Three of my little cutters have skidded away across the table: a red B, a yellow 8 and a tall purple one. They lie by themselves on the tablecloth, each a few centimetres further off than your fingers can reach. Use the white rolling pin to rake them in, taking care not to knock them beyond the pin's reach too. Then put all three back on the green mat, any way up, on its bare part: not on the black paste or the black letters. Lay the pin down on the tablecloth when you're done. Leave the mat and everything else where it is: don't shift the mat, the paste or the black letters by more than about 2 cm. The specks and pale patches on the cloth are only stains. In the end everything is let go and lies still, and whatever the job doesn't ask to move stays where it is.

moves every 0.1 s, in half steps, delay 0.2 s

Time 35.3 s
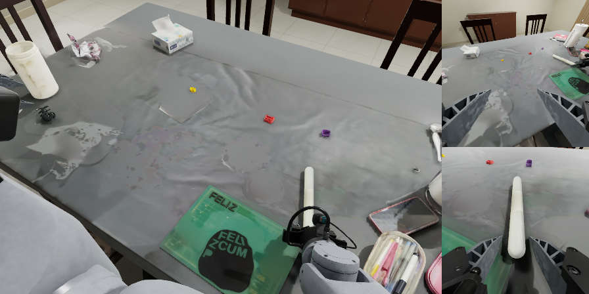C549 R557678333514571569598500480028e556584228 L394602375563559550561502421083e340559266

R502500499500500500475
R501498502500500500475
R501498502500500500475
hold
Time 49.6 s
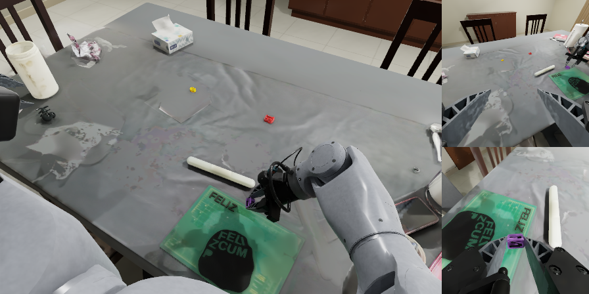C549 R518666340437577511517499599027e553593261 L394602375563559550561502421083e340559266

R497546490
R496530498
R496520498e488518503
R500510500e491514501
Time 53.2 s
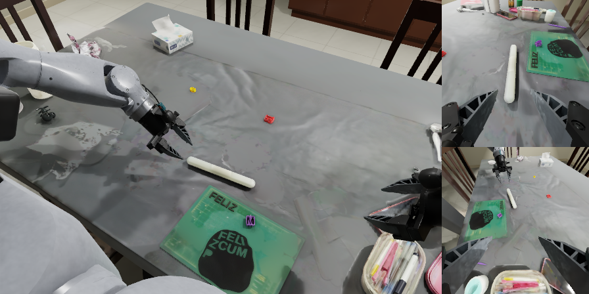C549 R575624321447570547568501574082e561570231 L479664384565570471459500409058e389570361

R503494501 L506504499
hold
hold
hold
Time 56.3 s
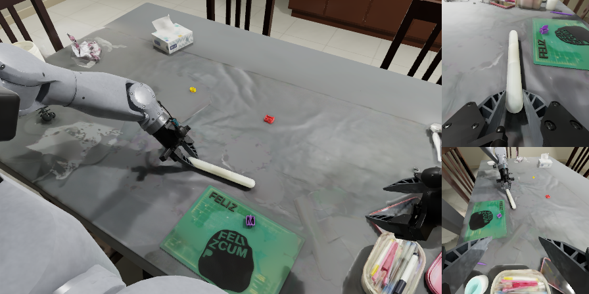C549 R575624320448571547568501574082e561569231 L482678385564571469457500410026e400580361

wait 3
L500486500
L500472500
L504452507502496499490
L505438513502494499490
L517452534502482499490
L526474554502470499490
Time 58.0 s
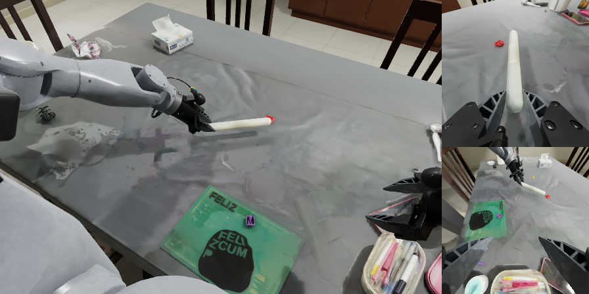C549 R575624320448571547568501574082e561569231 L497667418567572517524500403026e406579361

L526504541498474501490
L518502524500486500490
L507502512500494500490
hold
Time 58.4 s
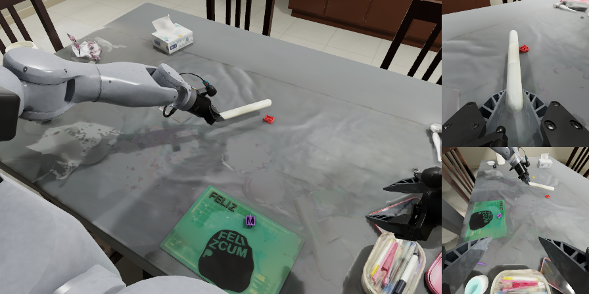C549 R575624320448571547568501574082e561569231 L503668427562572530543500410026e414583360

hold
hold
L503508498500498500490
L508514498
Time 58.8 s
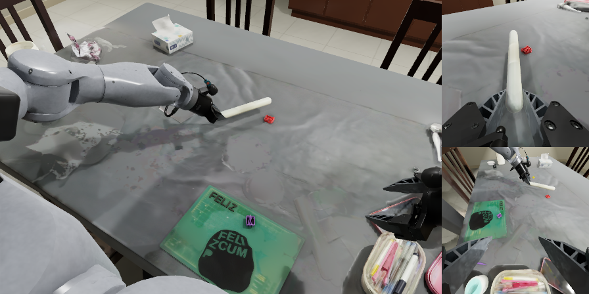C549 R575624320448571547568501574082e561569231 L503668428562573530544500410026e416583359

L514530496500494500490
L519540496500492500490
L516542488
L511534487
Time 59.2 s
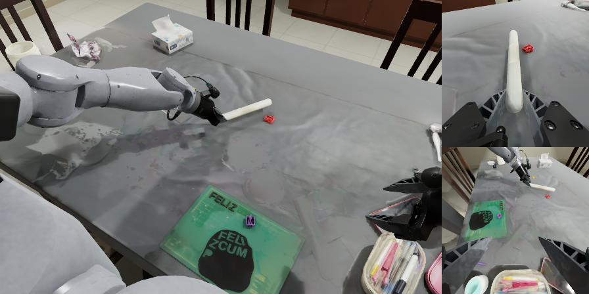C549 R575624320448571547568501574082e561569231 L505673428561573533547500412026e420586357

L509520483
L512508477
L513504479500510500490
L507502492500518500490
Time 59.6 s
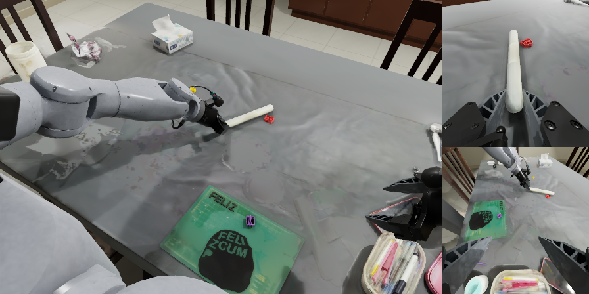C549 R575624320448571547568501574082e561569231 L508677424561572533548500412026e424589355

L505502493501518502490
L511500482501516502490
L518500467501522502490
L522500458501526502490
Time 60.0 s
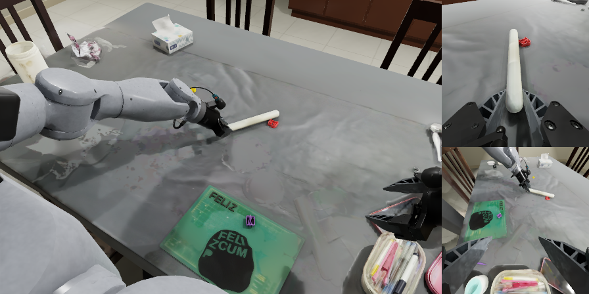C549 R575624320448571547568501574082e561569231 L510678421564573525536499407026e426589354

L521500456501526502490
L520500454500528500490
L518500451500528500490
L513500451501528502490
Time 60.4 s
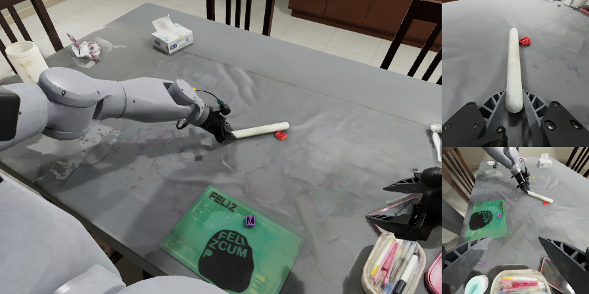C549 R575624320448571547568501574082e561569231 L515677411568573511517499402026e427589354

L510500448501530502490
L507500452503528501490
L506500450501528502490
L503500450501530502490
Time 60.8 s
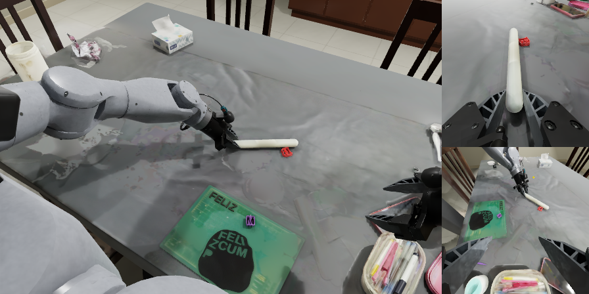C549 R575624320448571547568501574082e561569231 L517678401569573498497500400026e429588354

L500500452501530502490
L497500451500528500490
L494500453500528500490
L491500452501530502490
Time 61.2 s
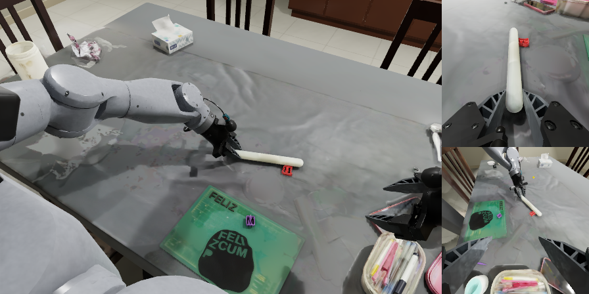C549 R575624320448571547568501574082e561569231 L517678390566573483476500403026e429588354

L490500459503526501490
L493500460500524500490
L491500475501516502490
L494500490503510501490
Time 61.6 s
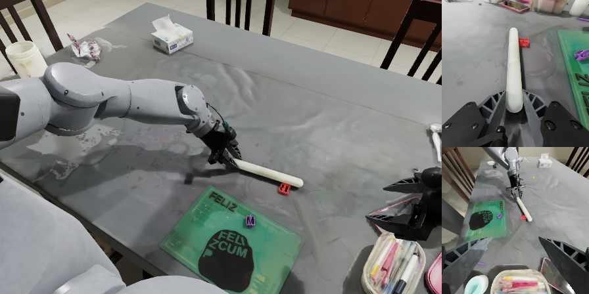C549 R575624320448571547568501574082e561569231 L516677380562573470457499410026e429587354

L498490497
L500484504
L502466511
L504452514
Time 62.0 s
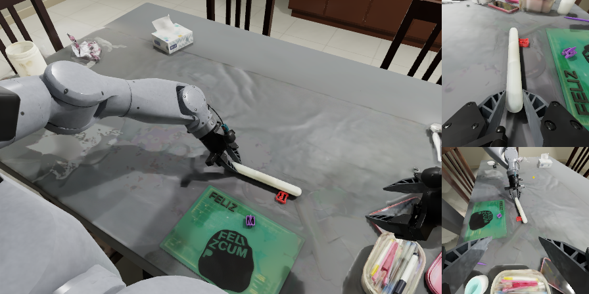C549 R575624320448571547568501574082e561569231 L515676379560573468453500411026e429585355

L505458516
L503470510
L501486502
L501494502
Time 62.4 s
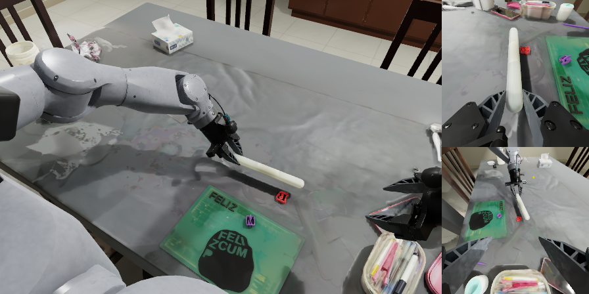C549 R575624320448571547568501574082e561569231 L516669381560574468453500412026e427581357

hold
hold
L492498509500496500490
L484498516500492500490
L465498536500482500490
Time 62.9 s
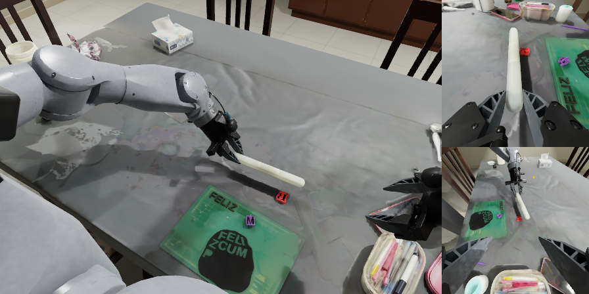C549 R575624320448571547568501574082e561569231 L516668381560574469454500411026e425580358

L450498549500474500490
L430498568500466500490
L423498574500462500490
L418498577500462500490
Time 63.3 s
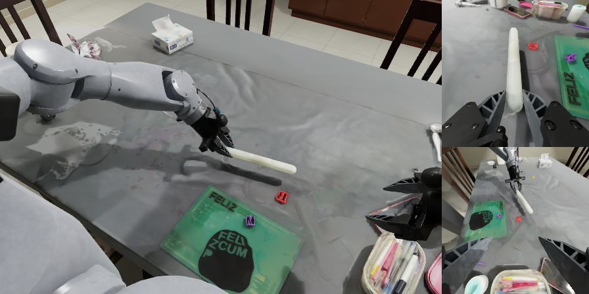C549 R575624320448571547568501574082e561569231 L507668391565574480471500404026e415578361

L419496576500462500490
L421498575500462500490
L421500571498462501490
L420502569498462501490
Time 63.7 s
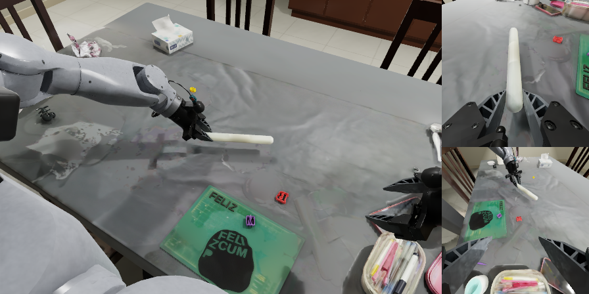C549 R575624320448571547568501574082e561569231 L490668407568574499499500400026e401577362

L423500570500464500490
L423500570500464500490
L424502569500464500490
L423502570501464502490
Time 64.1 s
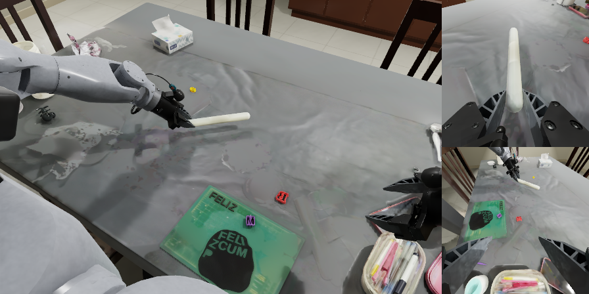C549 R575624320448571547568501574082e561569231 L475668422565574517526500403026e392576361

L423502570499464503490
L424500572500464500490
L424500572500464500490
L422502568499464503490
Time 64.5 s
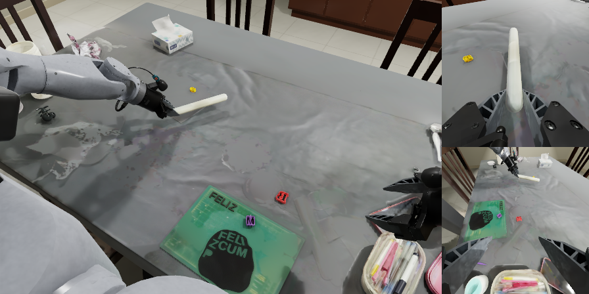C549 R575624320448571547568501574082e561569231 L460668436558574533550500413026e388577360

L426500568501464502490
L436500557500470500490
L446502547500476500490
L468502532500484500490
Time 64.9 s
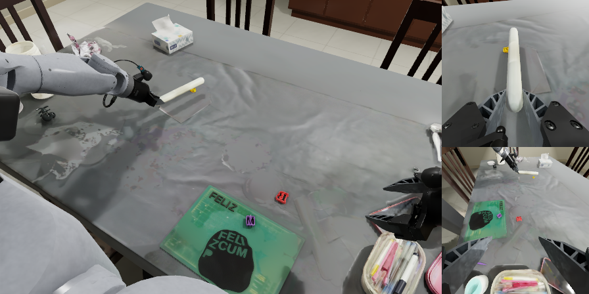C549 R575624320448571547568501574082e561569231 L445668450548575546570500428026e388578359

L480502521501490502490
L492502509
hold
hold
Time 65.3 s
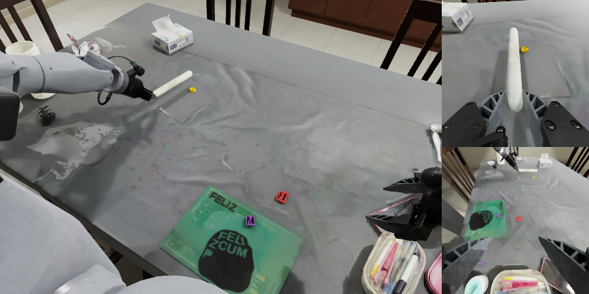C549 R575624320448571547568501574082e561569231 L440668455544575550575500434026e389580359

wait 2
L503508501
L505516501500498500490
L512532500499496498490
L514544501500496500490
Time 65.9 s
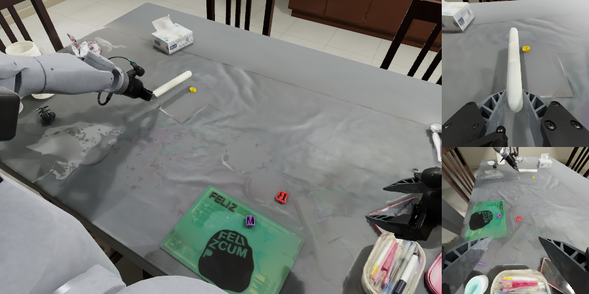C549 R575624320448571547568501574082e561569231 L440669455543575551576500435026e391581359

L515542494
L518532487
L518516487
L519506485500502500490
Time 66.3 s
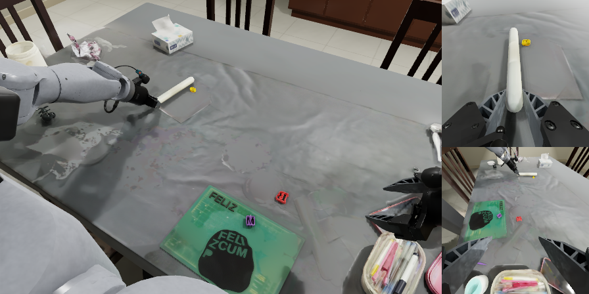C549 R575624320448571547568501574082e561569231 L443677454542575551577500436026e397586358

L515502487497512499490
L507500496499520498490
L510498497501520502490
L521502484502518503490
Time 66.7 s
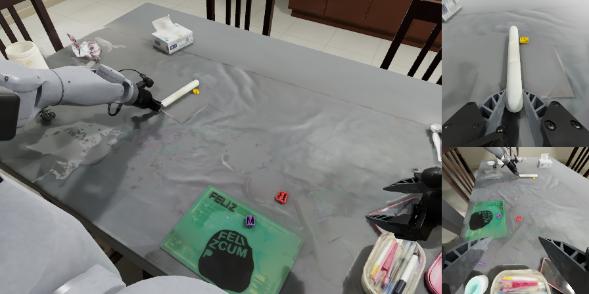C549 R575624320448571547568501574082e561569231 L447677452547574547572499430026e398587358

L532502472501524502490
L536500466498528501490
L532500463499528503490
L534500459501530502490
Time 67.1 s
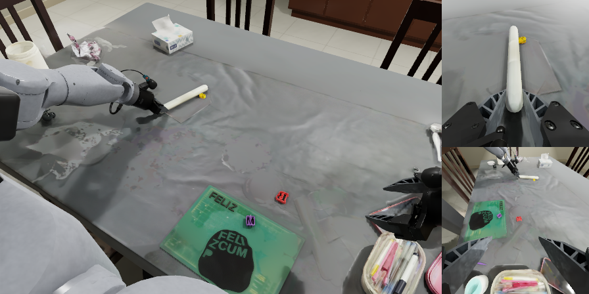C549 R575624320448571547568501574082e561569231 L452678447553575539560499420026e401587358

L531498457500532500490
L527500459500530500490
L524500458501530502490
L523500457499530503490
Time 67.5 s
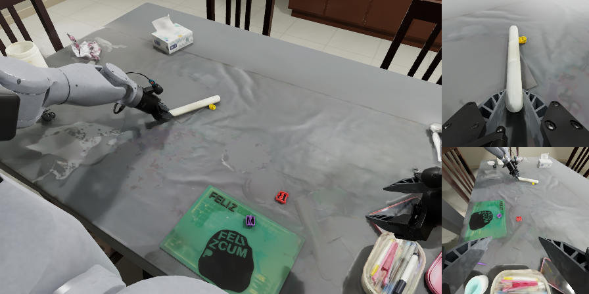C549 R575624320448571547568501574082e561569231 L459678438561575527541500409026e401586359

L521500453498530501490
L520500454500532500490
L516500452501532502490
L513500454501530502490
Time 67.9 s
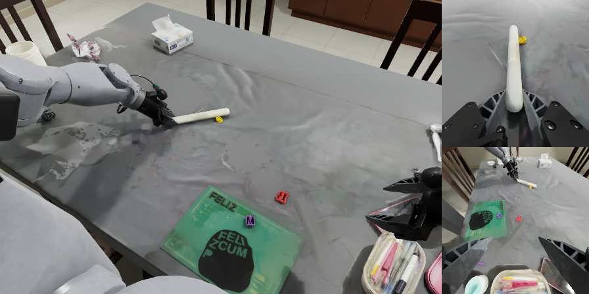C549 R575624320448571547568501574082e561569231 L463678429565575512519499402026e402585359

L508500454498528501490
L503500461501524502490
L503500473501518502490
L501500481498512501490
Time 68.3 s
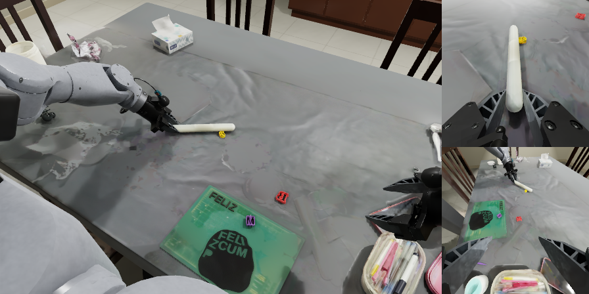C549 R575624320448571547568501574082e561569231 L466678420565576500499500400026e403585359

L498490497
L499484503
L499466510
L498452513
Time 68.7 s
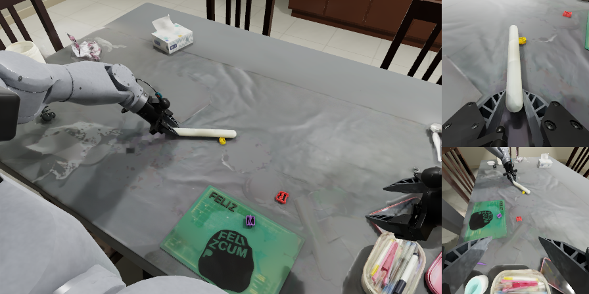C549 R575624320448571547568501574082e561569231 L466676418565576496494499400026e402583360

L498458513
L498470508
L498488501
L498494501
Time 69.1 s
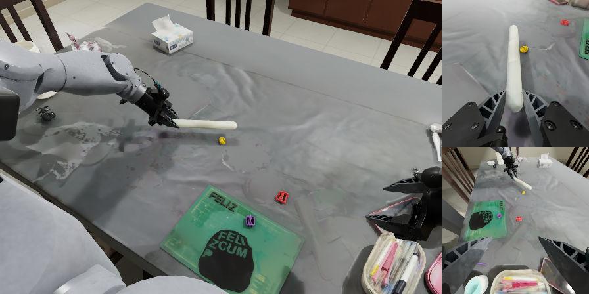C549 R575624320448571547568501574082e561569231 L466669420565576496494499400026e400579361

hold
hold
L508500502500494500490
L518500503500488500490
L546496508502474499490
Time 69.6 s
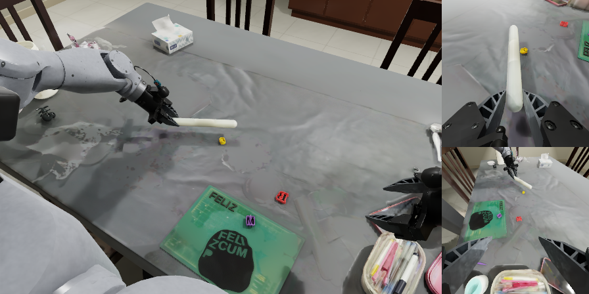C549 R575624320448571547568501574082e561569231 L466669420565576497496500400026e399578361

L567494512501462497490
L566508503498468497490
L554526501499476498490
L530542496500486500490
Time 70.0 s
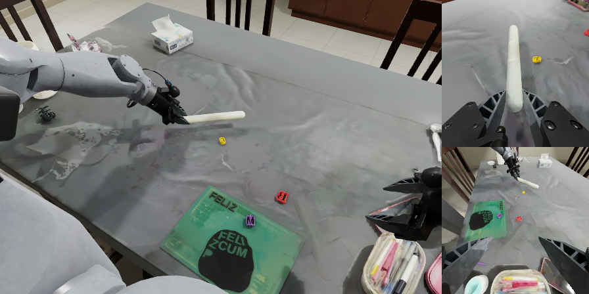C549 R575624320448571547568501574082e561569231 L477669424564575513520500402026e398578361

L512546493
L499534498
L499522498
L503508501
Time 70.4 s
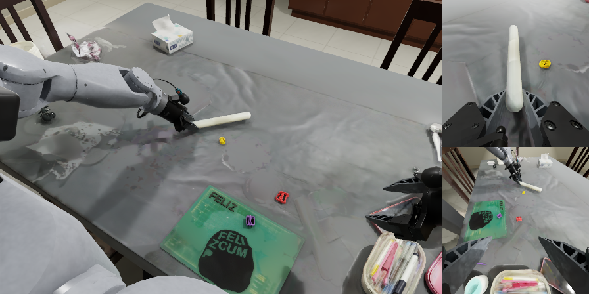C549 R575624320448571547568501574082e561569231 L480677423563576517525501403026e402582360

hold
hold
hold
L502500499499500498521
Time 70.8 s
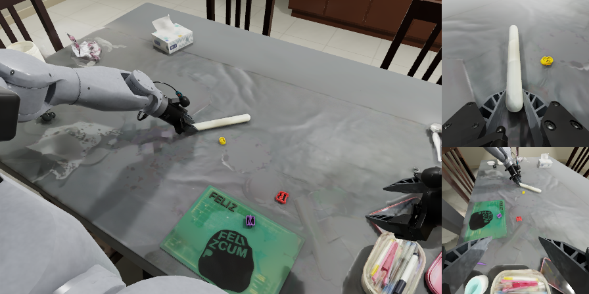C549 R575624320448571547568501574082e561569231 L480678423563576517525501403026e404583360

L500500500499500498521
L499502498500500500516
L499502498
hold
hold
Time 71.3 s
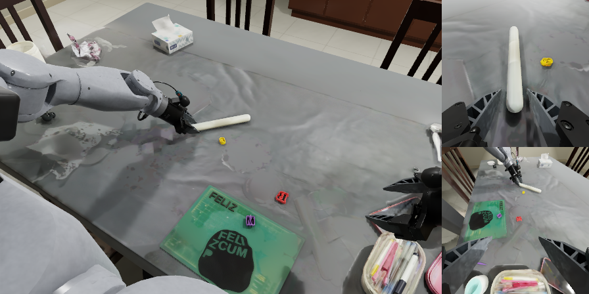C549 R575624320448571547568501574082e561569231 L481677423564575517525500403045e404583360

hold
L498488501
L498474501
L508450498500502500500
L517434493500504500500
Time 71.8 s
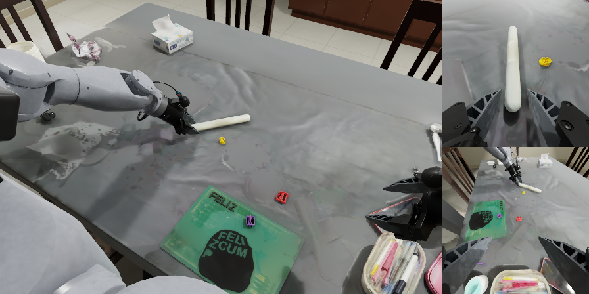C549 R575624320448571547568501574082e561569231 L481676423564575516526500403045e402582360

L557446474502514499506
L588468456503522501506
L603486443500526500507
L596490447500526500505
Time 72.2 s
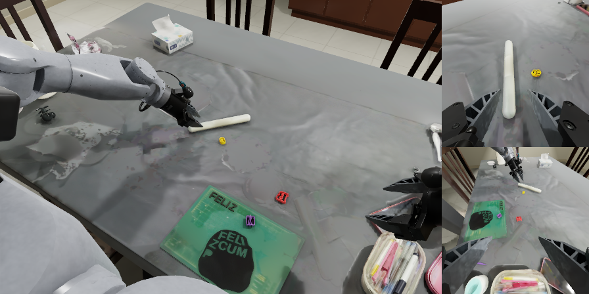C549 R575624320448571547568501574082e561569231 L490667418564576511518500402050e403577362

L564494468501516502500
L544494480501510502500
L518496494
L507496500
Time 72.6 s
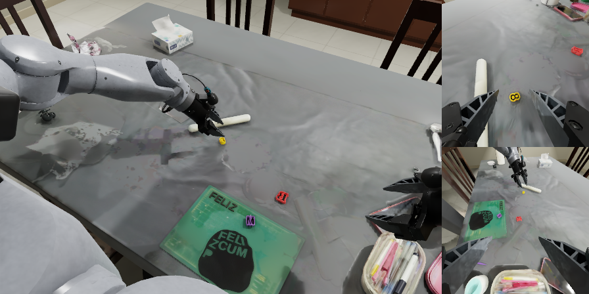C549 R575624320448571547568501574082e561569231 L504666409564577502505499400055e412578362

hold
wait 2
L499506503502494499500
L498512501500490500500
L497526495497478499500
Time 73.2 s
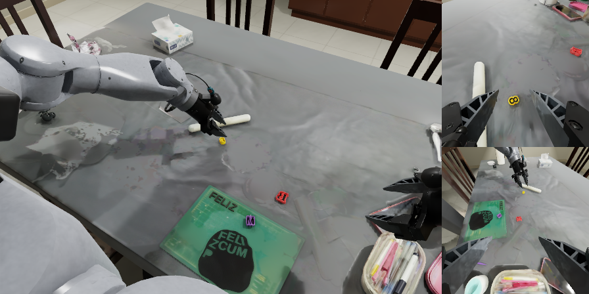C549 R575624320448571547568501574082e561569231 L505666410564577504506501400055e413578361

L496536498499468498500
L494546490497478499495
L497548490497486499495
L501536497500492500500
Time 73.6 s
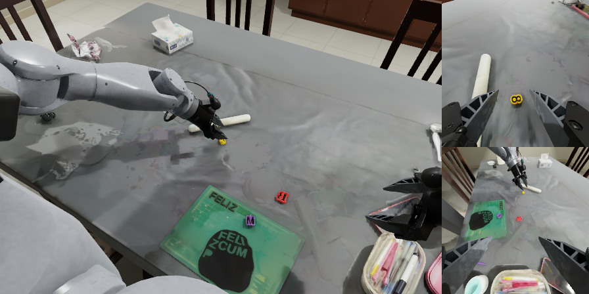C549 R575624320448571547568501574082e561569231 L504672410563577514522500402053e411581361

L501524495
L502510499499500498460
L499504498499500498460
L499502498500500500465
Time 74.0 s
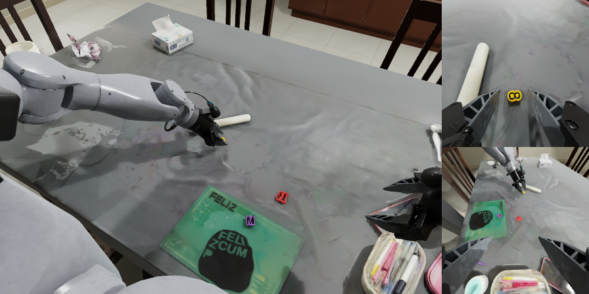C549 R575624320448571547568501574082e561569231 L504677410562576516525500403036e412584359

L501502497500500500478
L500502500500500500478
L499502498500500500478
L499500498
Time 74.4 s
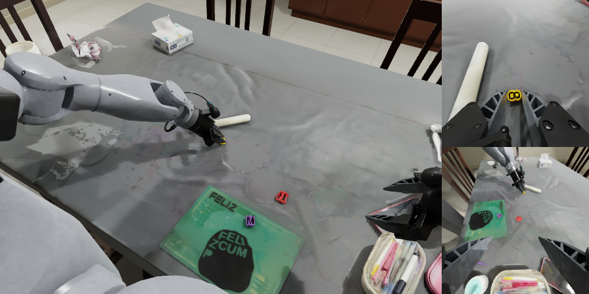C549 R575624320448571547568501574082e561569231 L504677410562576517525500403024e412584359

L502500499
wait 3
L500488500
L500476500
L499448498
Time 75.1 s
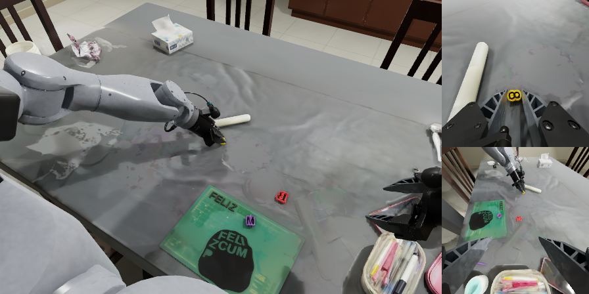C549 R575624320448571547568501574082e561569231 L504677409562577516525500403024e411583360

L500428496
L494438466
L487460434
L478484393
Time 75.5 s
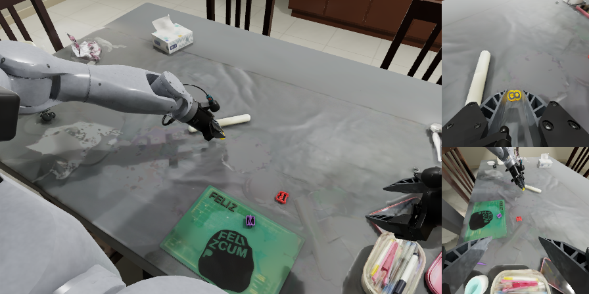C549 R575624320448571547568501574082e561569231 L503667407562577517526501403024e404579361

L474492374
L470500363
L470500363
L469500361
